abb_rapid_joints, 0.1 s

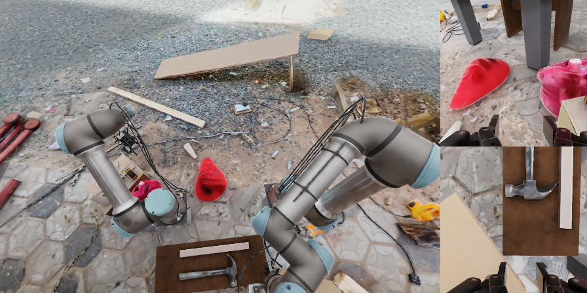R joints 219 -106 123 -106 -89 -141, -331 -115 608, 0 -3 -100, 100 1 0, 40. L joints 114 -36 81 -85 -108 -3, 427 550 320, -54 -58 -61, -64 75 -16, 58. Camera -194 35 1471, 46 -3 -89, -10 -99 -2
T_ROB_R: MoveAbsJ [219.0,-105.9,123.1,-106.0,-88.6,-141.0], vmax, fine, tool0;
T_ROB_R: g_MoveTo 39.9;
T_ROB_L: MoveAbsJ [114.4,-36.2,80.7,-84.7,-108.0,-2.8], vmax, fine, tool0;
T_ROB_L: g_MoveTo 57.6;

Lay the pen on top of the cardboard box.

T_ROB_R: g_MoveTo 39.4;
T_ROB_L: MoveAbsJ [100.0,-39.0,91.4,-99.6,-106.0,-1.1], vmax, fine, tool0;
T_ROB_L: g_MoveTo 51.9;
